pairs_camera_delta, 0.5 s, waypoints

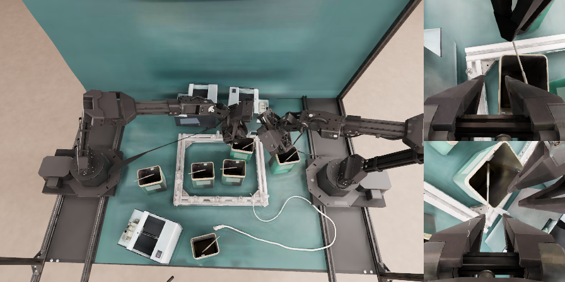R 177 -14 911, -47 25 85, -52 -85 -4, 19. L 127 -30 952, 65 41 64, -14 89 -43, 25. Camera 979, 1 -45 -89

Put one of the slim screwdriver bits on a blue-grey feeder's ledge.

R: position x=+4 y=+5 z=+5 rotation rx=-0.1 ry=+0.4 rz=-0.8 grip=-1 | L: position x=-3 y=+13 z=+16 rotation rx=-0.6 ry=-1.5 rz=+1.1 grip=-1
